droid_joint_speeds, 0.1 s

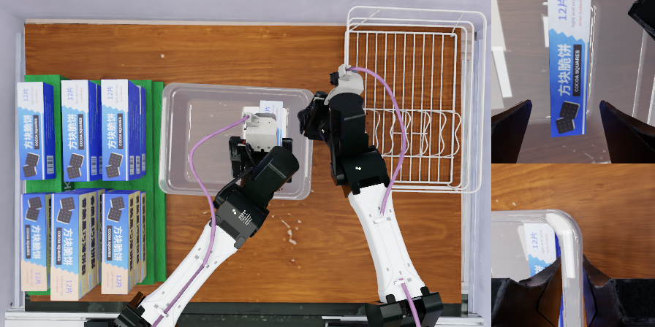R joints 15 132 112 -30 -7 26, 554 -129 104, 61 27 -75, -4 -93 -36, 17. L joints -40 137 128 -48 -15 -36, 456 -37 115, 57 -14 -81, -3 -99 16, 75. Camera 452 8 971, -2 0 -100, 2 -100 0

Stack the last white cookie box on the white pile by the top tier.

[0.00, 0.00, 0.00, 0.00, 0.00, 0.00, 1.00, -0.01, -0.02, -0.22, 0.15, -0.01, 0.00, 0.12]
